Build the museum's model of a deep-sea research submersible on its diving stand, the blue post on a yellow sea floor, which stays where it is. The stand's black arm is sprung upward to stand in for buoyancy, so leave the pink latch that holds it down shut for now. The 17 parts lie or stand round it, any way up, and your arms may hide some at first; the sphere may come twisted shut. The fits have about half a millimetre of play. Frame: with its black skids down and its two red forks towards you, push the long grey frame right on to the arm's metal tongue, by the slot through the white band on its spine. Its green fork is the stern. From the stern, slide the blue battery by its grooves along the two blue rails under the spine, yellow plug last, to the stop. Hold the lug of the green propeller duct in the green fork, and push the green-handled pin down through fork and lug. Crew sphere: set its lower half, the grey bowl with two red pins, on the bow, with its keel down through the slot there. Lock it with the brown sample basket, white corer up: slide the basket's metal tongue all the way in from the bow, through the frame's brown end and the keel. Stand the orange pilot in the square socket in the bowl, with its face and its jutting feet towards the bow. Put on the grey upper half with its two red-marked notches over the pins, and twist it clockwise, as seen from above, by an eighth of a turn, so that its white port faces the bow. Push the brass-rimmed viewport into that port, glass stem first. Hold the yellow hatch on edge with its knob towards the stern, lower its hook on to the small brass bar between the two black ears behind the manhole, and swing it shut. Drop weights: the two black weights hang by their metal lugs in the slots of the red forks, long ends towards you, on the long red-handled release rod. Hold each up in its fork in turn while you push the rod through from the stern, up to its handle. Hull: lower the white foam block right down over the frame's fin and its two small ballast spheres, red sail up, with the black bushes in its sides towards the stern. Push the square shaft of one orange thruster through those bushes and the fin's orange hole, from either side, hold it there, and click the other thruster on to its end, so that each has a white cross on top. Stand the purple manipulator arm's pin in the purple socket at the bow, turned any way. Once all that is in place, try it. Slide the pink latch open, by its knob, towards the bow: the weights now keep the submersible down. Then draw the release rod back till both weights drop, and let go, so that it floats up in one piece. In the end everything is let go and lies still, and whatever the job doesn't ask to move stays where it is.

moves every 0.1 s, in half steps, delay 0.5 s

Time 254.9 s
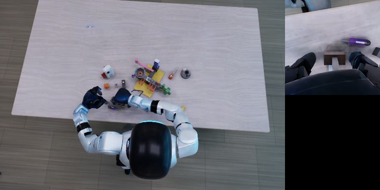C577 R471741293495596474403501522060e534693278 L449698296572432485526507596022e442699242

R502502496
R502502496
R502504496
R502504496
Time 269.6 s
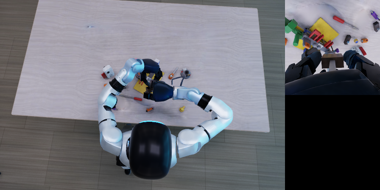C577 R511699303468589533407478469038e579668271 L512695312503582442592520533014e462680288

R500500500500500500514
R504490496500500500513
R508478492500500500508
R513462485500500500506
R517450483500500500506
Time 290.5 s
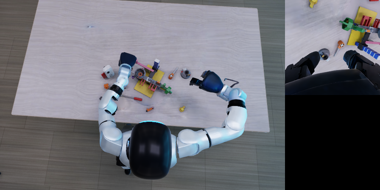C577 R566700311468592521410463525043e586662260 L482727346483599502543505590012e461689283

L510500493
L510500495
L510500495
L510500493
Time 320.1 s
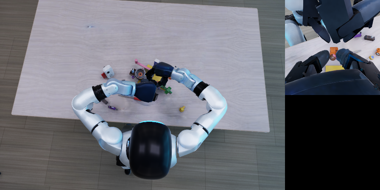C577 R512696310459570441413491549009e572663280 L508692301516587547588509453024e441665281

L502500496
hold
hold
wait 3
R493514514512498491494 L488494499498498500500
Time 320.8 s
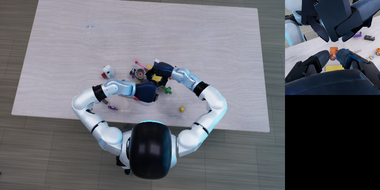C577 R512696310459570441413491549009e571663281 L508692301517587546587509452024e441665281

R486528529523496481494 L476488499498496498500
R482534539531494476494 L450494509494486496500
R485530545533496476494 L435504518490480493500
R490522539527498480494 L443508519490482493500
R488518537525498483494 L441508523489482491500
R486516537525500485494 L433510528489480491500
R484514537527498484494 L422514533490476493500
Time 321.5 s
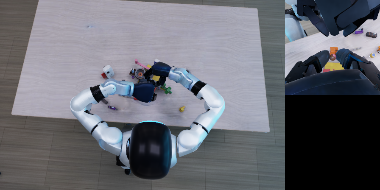C577 R510700312467578446411494545009e569664283 L504691301516588545589507455024e439664278

R484512539527500484494 L424512532490476493500
R484510543529500482494 L422512531490476493500
R482510541527500484494 L420512531488476495500
R482508543529502484494 L420514531488474495500
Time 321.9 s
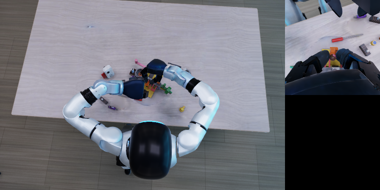C577 R507704318477588458410496543009e564664286 L493693304516590539594498466024e434662272

R482506543529504484494 L418514531488474495500
R482502541529502484494 L416516529488474495500
R484502537527502486494 L421516527488476495500
R486500531523502489494 L431516522488480497500
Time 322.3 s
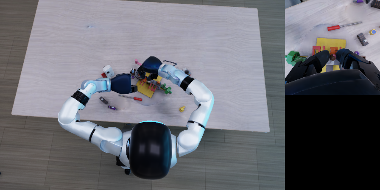C577 R504707324485595472409498542009e559664288 L481695309516592535597491480024e431661267

R490498527520502491494 L443516515490484497500
R491496523518502493494 L453512513492486498500
R493496518514502493494 L461508510494488500500
R493496516512500495494 L468508508494490500500
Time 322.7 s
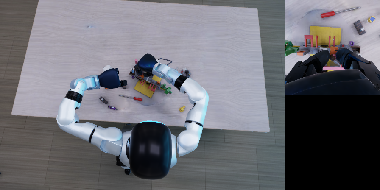C577 R501709330493599486409499542009e554665290 L468697314516594530599485495024e430661267

R495496512510500495494 L474506505494494500500
R497500510508500498494 L482504503
R496506506 L488504501
R494510504 L492504498
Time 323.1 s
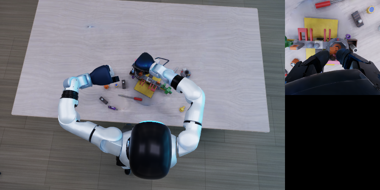C577 R499710333496600495410499543009e551665290 L461699317517595527598482504024e431662268

R498516504 L494504498
R498512504 L494504498
R498506502 L494502498
L494504498
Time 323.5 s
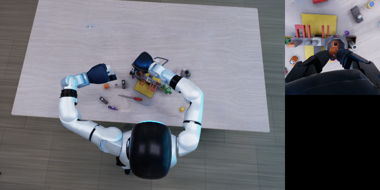C577 R499710334497600499410498543009e549666291 L458699318517595525598481506024e432663269

L494504498
L494504498
L492502498
L492502498
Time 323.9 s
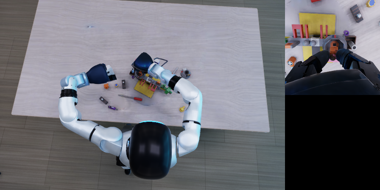C577 R498712335497600499410498544009e549667291 L458699318517595525598481506024e432663269

L492502498
L494502500
L494502498
L494502498
L494502498
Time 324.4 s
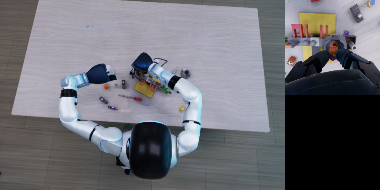C577 R498712335498600499410498543009e548667291 L458699318517595525598481506024e432663269

L492502500
L492502500
L494502498
L494502498
L494502500
L492502500
L494502500
L494502498
L494502498
L494502500
L494502500
L494502500
L494502498
L494502500
R500506500500500498494 L494502500
R498512502 L494502500
R498516502500500496494 L494502498
R502520502 L494502498
R504524500498502496494 L494502500
R504524500 L492502500
R504518500 L494502500
R504518500498502496494 L494502498
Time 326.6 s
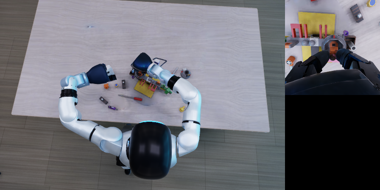C577 R497713335499600500410499543009e547667291 L458699318517595525598481506024e432663269

R504520500 L494502498
R502520498 L494502500
R506516498 L492502500
R504512498 L492502500
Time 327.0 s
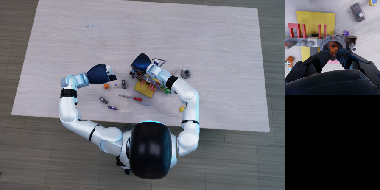C577 R498716336500600500410500543009e545669291 L458699318517595525598481506024e432663269

R504510498 L494502498
R504510498 L494502500
R504510496 L494502500
R504510496 L494502500
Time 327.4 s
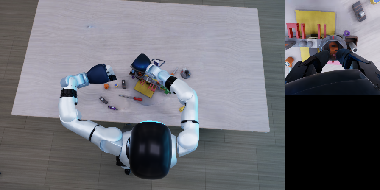C577 R497717336502600500410501543009e544670290 L458699318517595525598481506024e432663269

R504510496 L494502498
R504508496 L494500500
R504508496 L494500500
R504508498 L494502500
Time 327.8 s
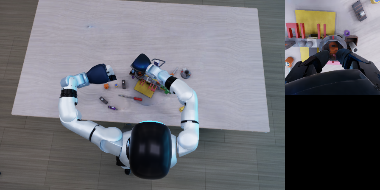C577 R498718336502600500410501543009e544670290 L458699318517595525598481506024e432663269

R506508500 L494502500
R504508498 L494500500
R504508496 L494500500
R504508496 L494502500
R504508496 L494500500
R504508498 L494500500
R506508498 L494500500
R506508500 L494502500
R504508498 L494500500
R504508498 L494500500
R504508496 L494502500
R504508496 L494502500
R502508496 L494500500
R504508498 L494500500
R504508498 L496500500
R504508496 L496500500
R504508496 L496500500
R504508496 L494500500
R504508498 L494500500
R506510496 L496500500
R508510494496502500494
R508510494
R508510498 L496500500
R506510500 L496500500
R504510500
R502508496
R502508496
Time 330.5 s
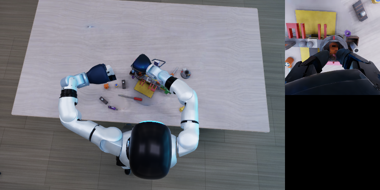C577 R498718336502600500410502544009e545670290 L458699318516595525598482506024e432663269

R504508496
R506506498
R504508498
R506506500
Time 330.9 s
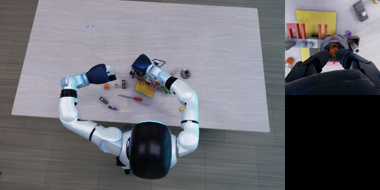C577 R498718336502600499410502544009e545670290 L458699318516595525598482506024e432663269

R504506498
R502506496
R502506496
R504506498
R504506498
R504506498
R504506498
R504506498
R504506500
R504506500
R502506498
R502504496
R502504498
R502504498
R504504500
R502504496
R502504498
R502506498
R504504500
R500506496
R500506496
R500506496
R500506496
R500508498
R500508498
R500508496
R502510496
R502510496
R502510498
R502510496
R502512496
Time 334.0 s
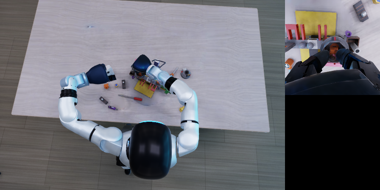C577 R498719335501600499410502544009e544671290 L458699318516596525598482506024e432663269

R502512496
R504512496
R504512496
R500500500500500500494
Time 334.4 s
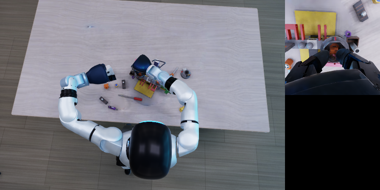C577 R498719336501600500410501544009e544671290 L458699318516596525598482506024e432663269

hold
hold
hold
hold
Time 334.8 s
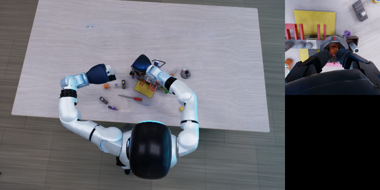C577 R498719336501600500410501544009e544671290 L458699318516596525598482506024e432663269

hold
R502498498
R504496496
R504494496498500498494
R504492496
R502494498
R500494500
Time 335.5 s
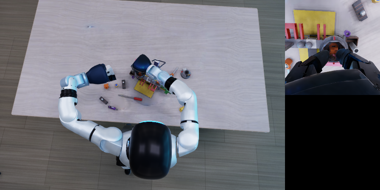C577 R498719336501600500410501544009e544671290 L458699318516596525598482506024e432663269

R500496502
R500498504
R500498504
R498500502
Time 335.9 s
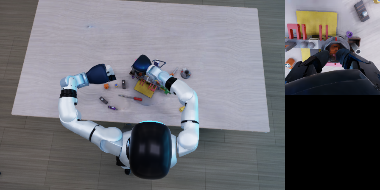C577 R499719335502600499410503544009e545671290 L458699318516596525598482506024e432663269

hold
hold
hold
hold
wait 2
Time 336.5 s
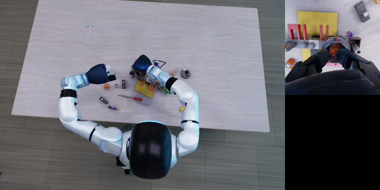C577 R498719335502600499410502544009e545670290 L458699318516596525598482506024e432663269

hold
R500498500
R498496498
R498494498
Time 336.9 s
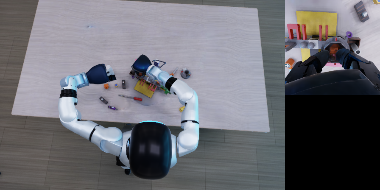C577 R498719335502600499410502544009e545671290 L458699318516596525598482506024e432663269

R500492500
R502494502
R502494504
R502496504
R502496504
R502498504
hold
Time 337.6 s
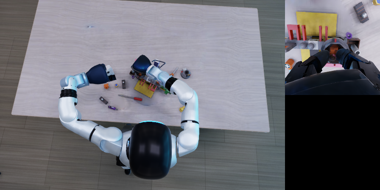C577 R498719335502600499410502544009e545671290 L458699318516596525598482507025e432663269

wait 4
R498500502
hold
R500502502
hold
R500504500
R500504500
R500506498
R500506498
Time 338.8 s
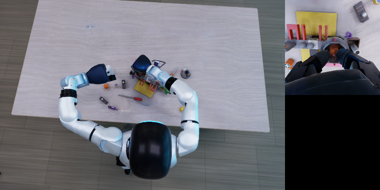C577 R498719335502600499410502544009e545671290 L458699318516596525598482507025e432663269

R500508498
R500508498
R502508498
R502508498
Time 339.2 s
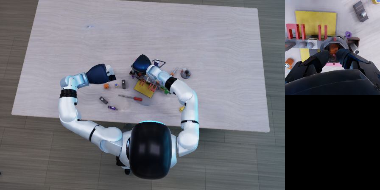C577 R498719335501600499410502544009e545671290 L458699318516596525598482507025e432663269

R502508498
R502510498
R502508496
R504508496
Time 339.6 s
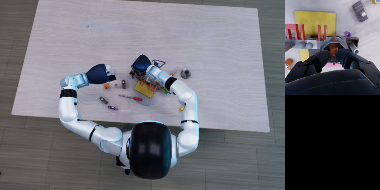C577 R498719336501600500410501544009e544671290 L458699318516596525598482507025e432663269

R504508496
R506508500
R506508500
R504508498
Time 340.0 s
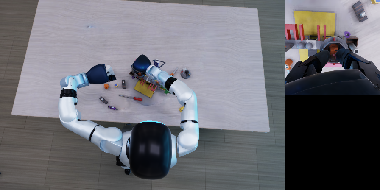C577 R497719336501600500410501544009e544671290 L458699318516596525598482507025e432663269

R504508496
R504508496
R504508496
R504508498
R504508498
R504508498
R500500500500500500494
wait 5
R502498500
R502496500
R502496500
R502496502
R502498502
R502498502
R502498502
R502498502
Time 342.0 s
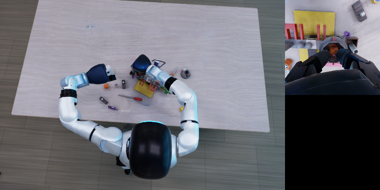C577 R497719336500600500410500544009e544671290 L458699318516596525598482507025e432663269

R502498502
R502498502
R502498502
R502498502
hold
R502498502
R502498502
hold
R500496502500502498494
R502492504500504496494
R500492504500506496494
R498490502500506496494
R498494502
R494496500
R496498500
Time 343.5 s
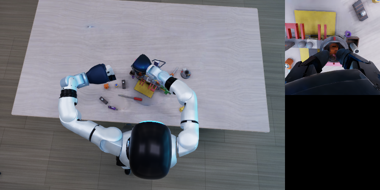C577 R498719336503600499411503545009e544671290 L458699318516596525598482507025e432663269

R494500500
R494502498
R494502500
R496502498
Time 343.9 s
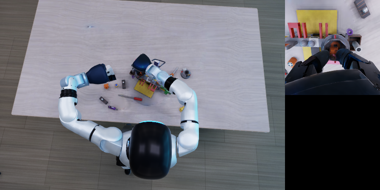C577 R499719336505600499412505548009e544670290 L458699318516596525598482507025e432663269

R496502498
R496502498
hold
R496502498
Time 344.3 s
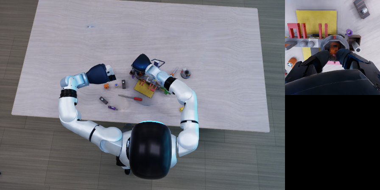C577 R498719336505600499412505548009e544670290 L458699318516596525598482507025e432663269

R496502496
R496502496
R496502496
hold
R496502498498500504494
R496502498
R496502498
R494500498
R496500498
R496500498
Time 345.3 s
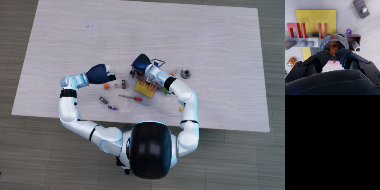C577 R498719336505600499412504548009e544670290 L458699318516596525598482507025e432663269

R496500498
R496500498
R496500498
R496500498
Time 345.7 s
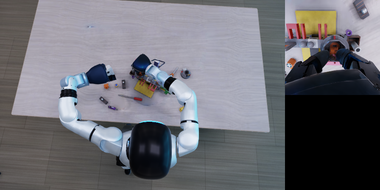C577 R498719336504600499412504547009e544671290 L458699318516596525598482507025e432663269

R496500498
R496500498
R496500498
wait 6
R500502500
hold
R500504500
R500504498
R502506498
R502506498
R502506500
R502506500
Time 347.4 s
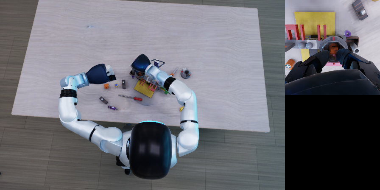C577 R497719336503600499412503547009e543671290 L458699318516596525598482507025e432663269

R502508498
R504508498
R504508498
R500500500500500500494
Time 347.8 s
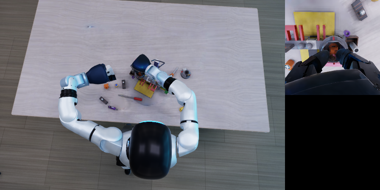C577 R497719336502600499412503547009e543671290 L458699318516596525598482507025e432663269

hold
hold
hold
hold
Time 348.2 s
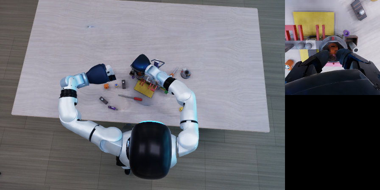C577 R497719336502600499412502547009e543671290 L458699318516596525598482507025e432663269

hold
R504498500
R506494500500500496494
R508490498
